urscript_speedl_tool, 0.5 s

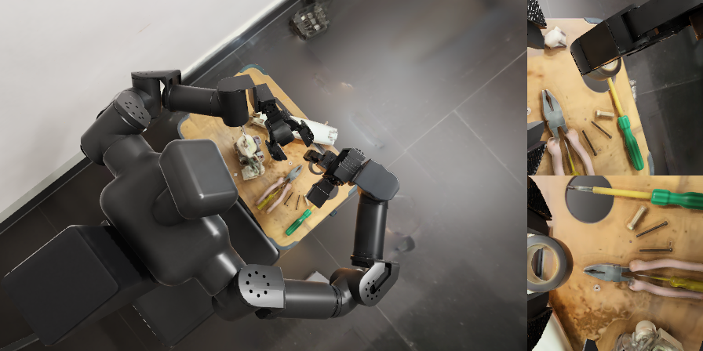R 176 1319 192, -19 97 14, -78 -23 58, 56. L 112 1325 236, 43 76 -49, -86 18 -48, 70. Camera 1460, 0 99 12, 100 0 0

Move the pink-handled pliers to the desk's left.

speedl(in_tool([0.083, -0.079, -0.005, 0.04, -0.03, 0.11]), a=5) # right
rq_move(132) # right
speedl(in_tool([0.008, 0.043, 0.045, -0.29, -0.25, 0.61]), a=5) # left
rq_move(65) # left
